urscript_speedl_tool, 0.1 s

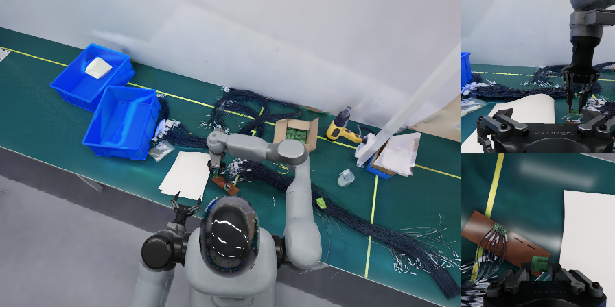R -97 1326 561, -11 99 -13, -99 -9 15, 25. L -209 1230 430, 20 24 95, 98 -1 -21, 102. Camera 1398, -1 89 46, 100 1 0

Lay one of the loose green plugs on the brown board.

speedl(in_tool([-0.001, -0.005, 0.052, 0.00, 0.00, 0.00]), a=5) # right
rq_move(221) # right
speedl(in_tool([0.000, 0.000, 0.000, 0.00, 0.00, 0.00]), a=5) # left
rq_move(0) # left
